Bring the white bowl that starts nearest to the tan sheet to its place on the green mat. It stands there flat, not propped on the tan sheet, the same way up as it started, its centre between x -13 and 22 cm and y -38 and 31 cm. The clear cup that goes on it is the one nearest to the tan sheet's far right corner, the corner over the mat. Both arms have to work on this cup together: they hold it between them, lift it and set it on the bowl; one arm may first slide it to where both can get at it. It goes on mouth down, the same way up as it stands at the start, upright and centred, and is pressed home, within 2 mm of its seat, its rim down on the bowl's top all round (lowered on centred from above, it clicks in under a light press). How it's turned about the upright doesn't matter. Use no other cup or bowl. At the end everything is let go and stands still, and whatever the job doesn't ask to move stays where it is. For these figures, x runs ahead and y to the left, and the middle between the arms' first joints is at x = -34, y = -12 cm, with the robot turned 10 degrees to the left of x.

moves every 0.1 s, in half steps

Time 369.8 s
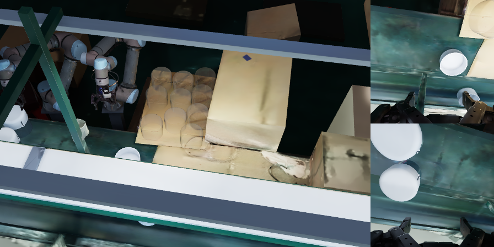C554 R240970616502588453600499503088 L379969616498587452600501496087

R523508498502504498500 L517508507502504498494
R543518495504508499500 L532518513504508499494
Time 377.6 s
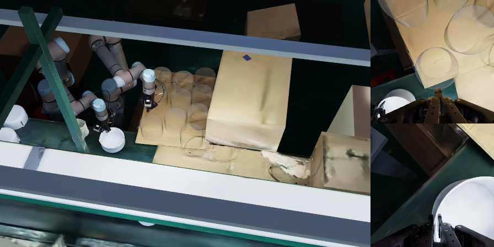C554 R367999636500600500557500418010 L444999642491599485587500450000

R491536503
R496528501500500500530
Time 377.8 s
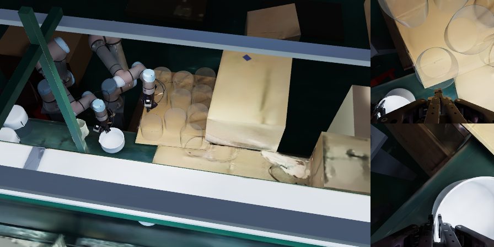C554 R366999637500600500557500418010 L444999642491599485587500450000

R498520500500500500530
R500510500500500500530
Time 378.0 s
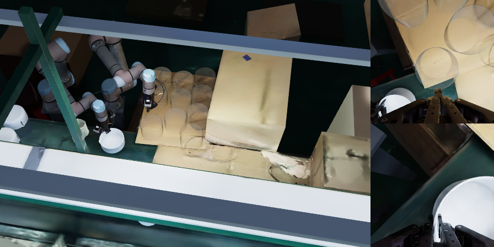C554 R366999637500600500557500418014 L444999642491599485587500450000

R500506498500500500530
R500502498500500500521
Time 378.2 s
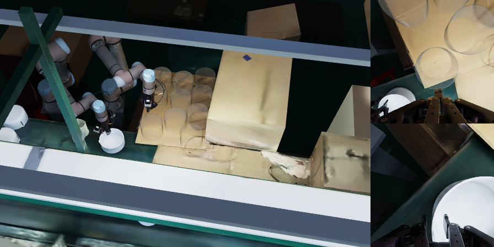C554 R366999637500600500557500418036 L444999642491599485587500450000

R500500498500500500507
hold
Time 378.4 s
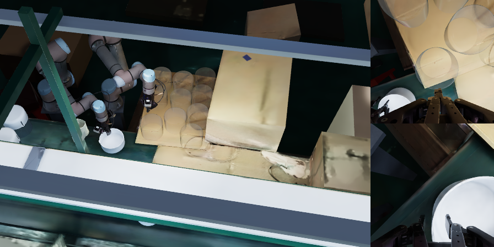C554 R366999637500600500557500418040 L444999642491599485587500450000

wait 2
R500476500 L510512514498500500500
R500456500 L520524529496500501500
R502414500 L539546559493498503500
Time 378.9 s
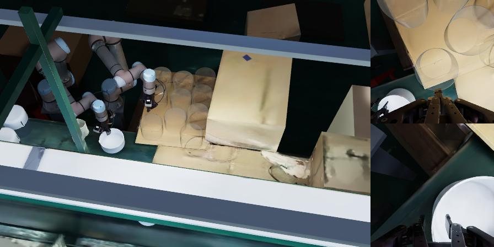C554 R366999637500600500557500418040 L445999643491598485587500450000

R504378499 L554566583491496505500
R543370495505490497509 L568584608489496506500
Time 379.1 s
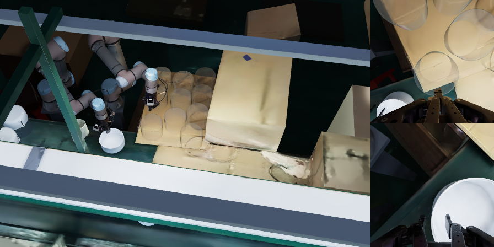C554 R366999636500600500557500418040 L448999648490598483587500451000

R581370488507480493509 L576596623489494506500
R624394483512468488519 L570608618489496504500
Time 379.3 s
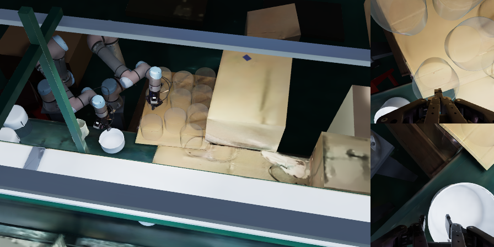C554 R370999635501600502560501420043 L452999655489597481588500452000

R655418480517460484519 L564618607491496505500
R676440477519456483523 L548610582493498503500
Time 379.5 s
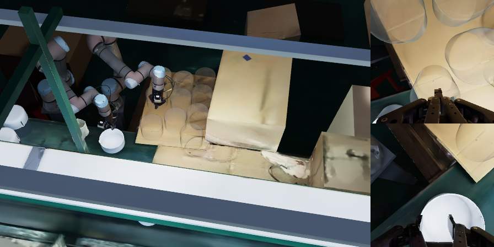C554 R379999634504600505566501425053 L456999661488597478588500452000

R686452475521452483521 L535598562
R692458474521452483524 L520570540
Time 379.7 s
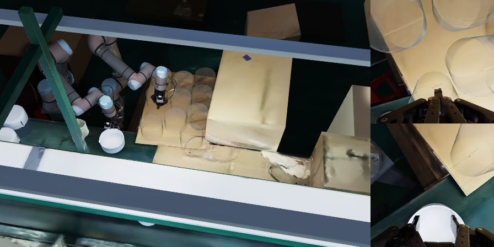C554 R390999632507599510573502432063 L459999665488597477588500453000

R694462474521450483522 L510544524
R696474474519456483520 L506524513
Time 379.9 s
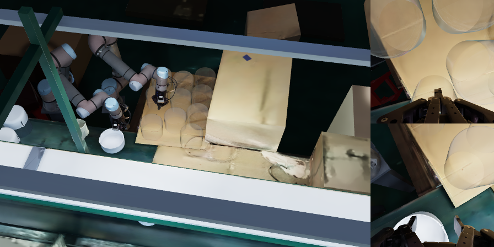C554 R402999630509598515580502440074 L459999667488597477588500453000

R696484474517460484518 L503512507
R688502475512472488510 L502506502
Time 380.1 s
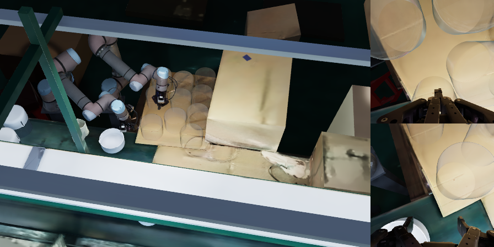C554 R414999629511597519585501447083 L460999667487597477588500453000

R676518475507480493507 L500504502
R647526481505488497500
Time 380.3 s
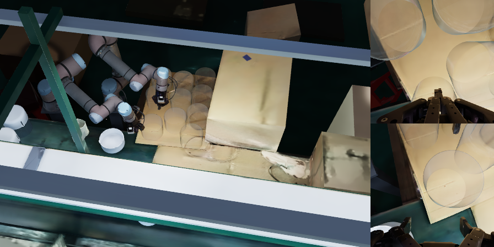C554 R425999627512597522587500451087 L460999668487597477588500453000

R620528485502494498500
R580522492
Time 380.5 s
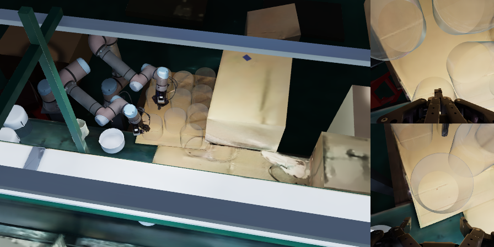C554 R432999626512597523588500453087 L460999668487597477588500453000

R549516496
R526510500
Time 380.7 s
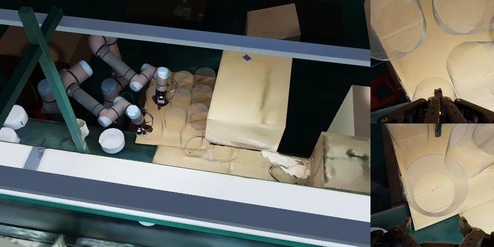C554 R436999625512597523588500453087 L460999668487597477588500453000

R514506502
R506502503
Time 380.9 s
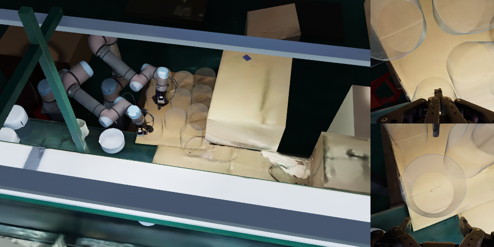C554 R437999625512597523588500453087 L460999668487597477588500453000

R504502503
hold
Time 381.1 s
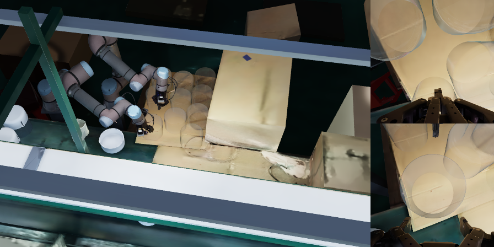C554 R437999625512597523588500453087 L460999668487597477588500453000

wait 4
R490510498500504500500 L499510494500504500500
R480520497500510500500 L498520488500510500500
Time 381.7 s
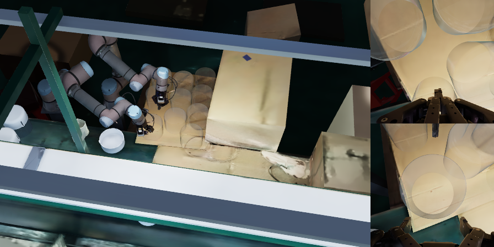C554 R437999626512597523588501453087 L459999668487597477588500452000

R478534497500510500500 L496534487500510500500
R481540495500510500500 L496550487500510500500
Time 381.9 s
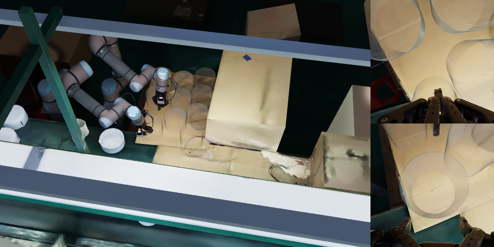C554 R436999625512597523587501451087 L459999667487597477587500451000

R486548498500506500500 L495558491500506500500
R492554499 L497562493
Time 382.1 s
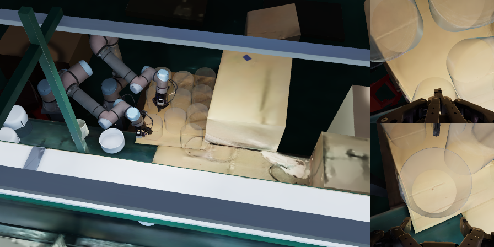C554 R435999625512597523586501449087 L459999666487597477586500449000

R496554499 L497564495
R500556502 L496564497
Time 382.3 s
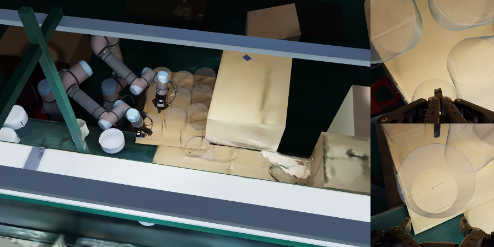C554 R435999625513597523586501449087 L459999666487597477586500449000

R503546507 L493552493
R506538511 L492538489
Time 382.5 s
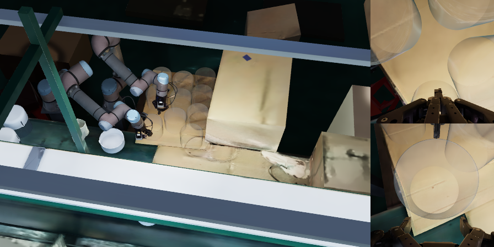C554 R435999626513597522586501449087 L459999665487597477586500449000

R510524516 L488524484
R511514520 L487516480
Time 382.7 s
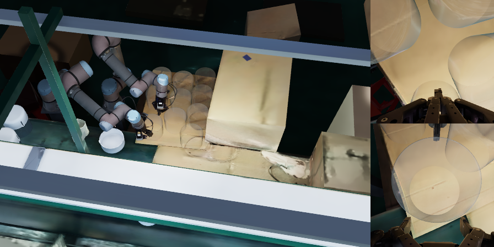C554 R435999626513597522586501449087 L458999664487597477586500449000

R510508516 L488510484
R506504511 L492506489
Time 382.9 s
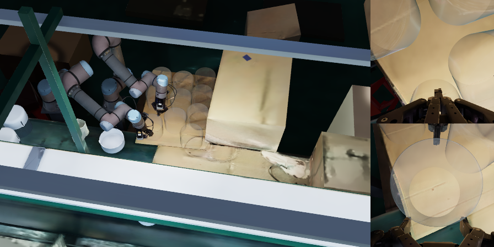C554 R436999628513597522586501449087 L458999663487597477586500449000

R503502507 L495506495
R501502504 L496504497
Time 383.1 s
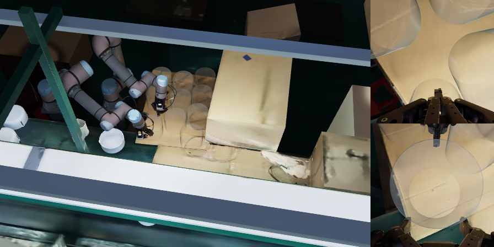C554 R436999628513597522586501449087 L457999663487597477586500449000

L498504498
L498502498
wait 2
L498502498
R501500504 L496502497
R501480504 L496484497
R501462504 L496464497
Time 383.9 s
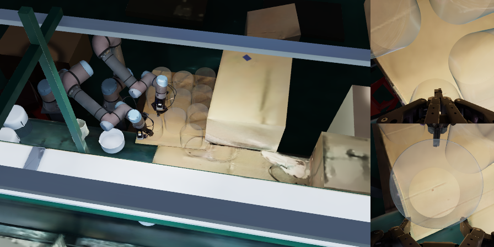C554 R436999628512597522586501449088 L457999663487597478586500449000

R497436504 L492438497
R494414501 L489420494
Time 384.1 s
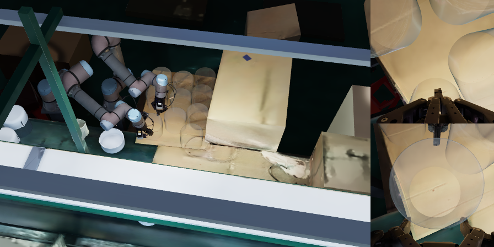C554 R436999628512597523586501449088 L457999663487597478586500449000

R471400493 L466410486
R448398484 L443406479
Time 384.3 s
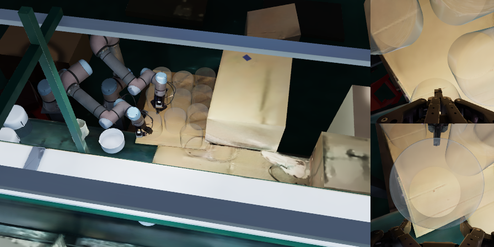C554 R434999628512597523586501449088 L456999662487597478586500449000

R417394475 L412404468
R394394467 L387402462
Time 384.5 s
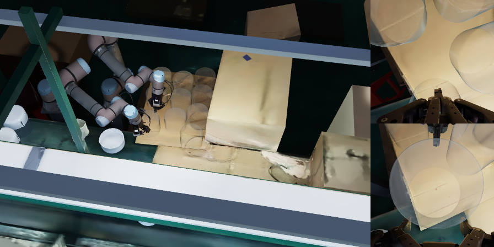C554 R430999626512597522586501449088 L451999661487597478586500449000

R370404461 L365408454
R357412457 L352416450
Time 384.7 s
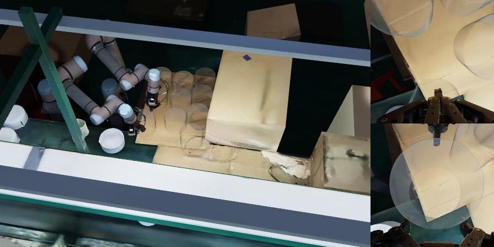C554 R423999623512597522586501449088 L444999658487597478586500449000

R345432453 L340440448
R340450450 L333458445
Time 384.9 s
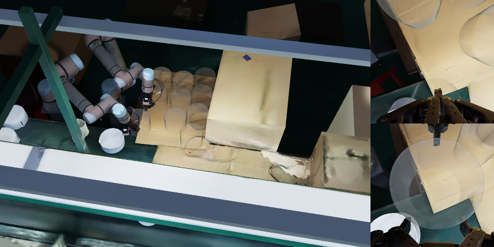C554 R413999620512597522586501449088 L435999655487597478586500449000

R334472449 L329480445
R332486449 L325494444
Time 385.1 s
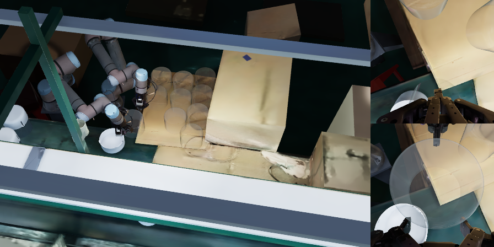C554 R403999617512597522586501449088 L424999652487597478586500449000

R330496449 L325504444
R330502449 L323508444
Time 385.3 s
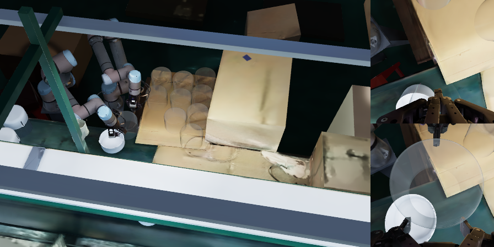C554 R393999613512597522586501449088 L414999648487597478586500449000

R339504452 L334510447
R349506456 L344510449
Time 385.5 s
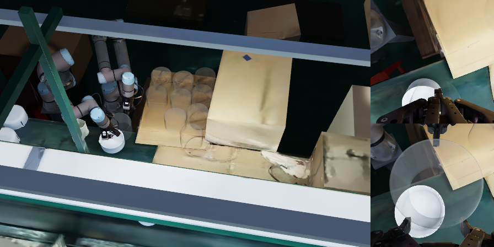C554 R383999610512597522586501449088 L404999645487597478586500449000

R376504464 L371508457
R397504472 L394506465
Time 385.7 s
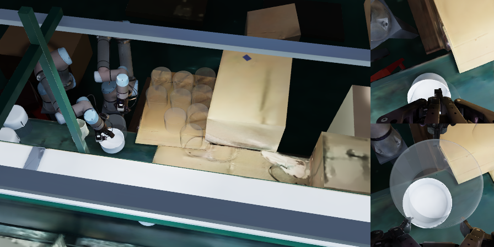C554 R374999607512597522586501449088 L396999642487597478586500449000

R432500481 L427504476
R459500489 L454502485
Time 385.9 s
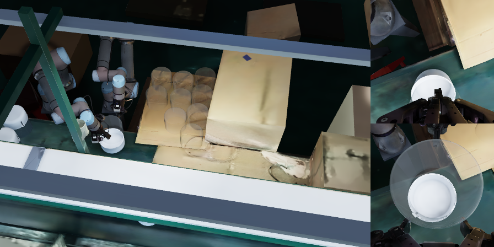C554 R369999606512597522586501449088 L391999641487597478586500449000

R478498497 L475502490
R490498500 L487500494
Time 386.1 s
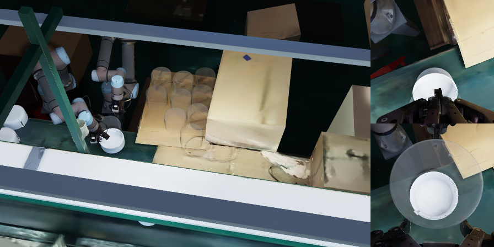C554 R368999605512597522586501449088 L389999640487597478586500449000

R498496502 L493500495
R500496502 L494500497
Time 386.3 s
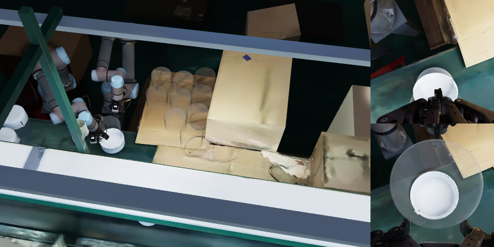C554 R367999605512597522586501449088 L389999640487597478586500449000

R502496502 L496500497
R502496502 L496500497
R500514502 L497516495
R500532500501500496500 L497532493500500500500
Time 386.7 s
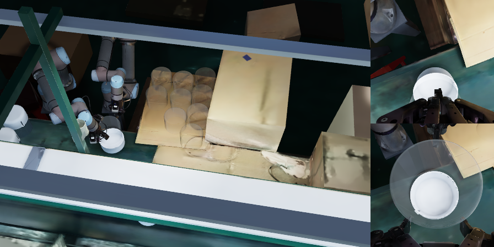C554 R367999605512597522586501449088 L388999640487597478586500449000

R498540500 L497540491
R500544500 L497542493
